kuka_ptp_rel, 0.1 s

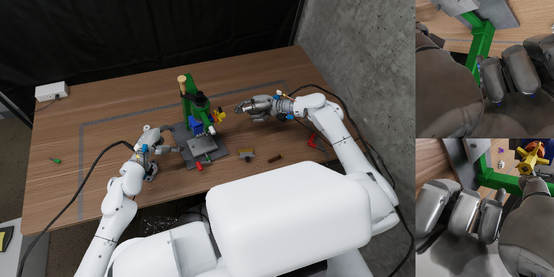R joints -57 -40 6 -112 25 -41 42, 504 -164 190, -15 96 -23, -68 6 73, 25, tips -62 -145 232, -58 -179 232, -30 -144 134, -9 -147 131, 10 -154 122. L joints 75 45 7 -131 19 15 -15, 460 98 148, 9 -64 -76, 98 18 -4, 81, tips -72 122 224, -73 219 225, -30 153 127, -9 155 124, 10 161 115. Camera -82 119 993, 52 -14 -84, -27 -96 0

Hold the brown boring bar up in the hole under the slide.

R: PTP_REL {A1 -1.38, A2 -3.23, A3 -0.22, A4 -1.39, A5 -2.82, A6 2.87, A7 0.62}
R: GRIP(26.5)
L: GRIP(83.2)
